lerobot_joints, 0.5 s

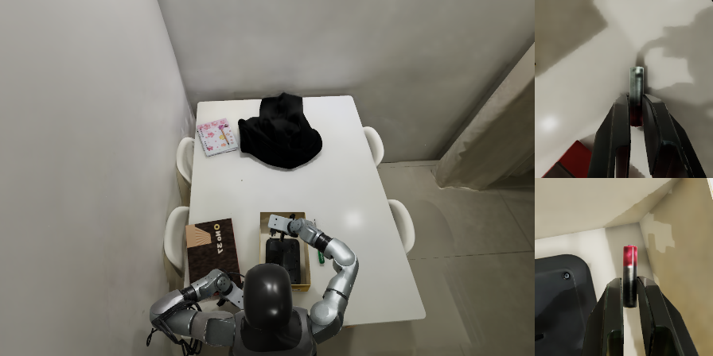R joints -87 -46 73 14 46 33 31, 375 -42 75, 35 49 -80, 93 -30 23, 9. L joints -37 79 -56 -35 -4 8 -64, 110 105 14, -32 -39 -86, -78 63 1, 9. Camera -94 23 1164, 54 -3 -84, -4 -100 1
{"right_j1.pos": -87.2, "right_j2.pos": -46.3, "right_j3.pos": 72.7, "right_j4.pos": 14.0, "right_j5.pos": 46.4, "right_j6.pos": 33.3, "right_j7.pos": 30.6, "right_grip.pos": 11, "left_j1.pos": -37.5, "left_j2.pos": 78.7, "left_j3.pos": -56.1, "left_j4.pos": -35.2, "left_j5.pos": -4.0, "left_j6.pos": 8.0, "left_j7.pos": -63.9, "left_grip.pos": 11}

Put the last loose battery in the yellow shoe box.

{"right_j1.pos": -80.0, "right_j2.pos": -40.6, "right_j3.pos": 71.3, "right_j4.pos": 21.1, "right_j5.pos": 39.5, "right_j6.pos": 26.6, "right_j7.pos": 28.7, "right_grip.pos": 0, "left_j1.pos": -37.5, "left_j2.pos": 78.7, "left_j3.pos": -56.1, "left_j4.pos": -35.2, "left_j5.pos": -4.0, "left_j6.pos": 8.0, "left_j7.pos": -63.9, "left_grip.pos": 0}
